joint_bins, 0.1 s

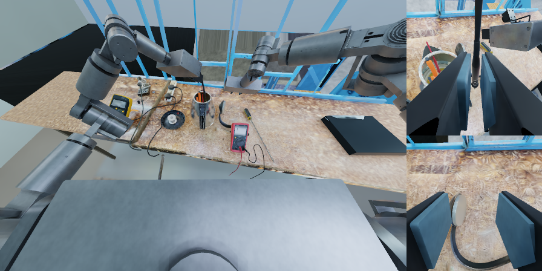R joints 8 90 143 55 -104 46 80, 623 -186 211, 65 -5 -76, -13 -99 -5, 39. L joints 4 99 -41 -70 -61 79 -36, 539 18 341, 38 -65 -66, -60 -72 35, 8. Torso joints 267. Base. Head 0 58. Camera 76 -1 625, 53 0 -85, 0 -100 0

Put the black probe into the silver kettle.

128 128 128 128 128 128 128 123 121 130 139 139 126 121 144 0 128 128 128 128 128 128
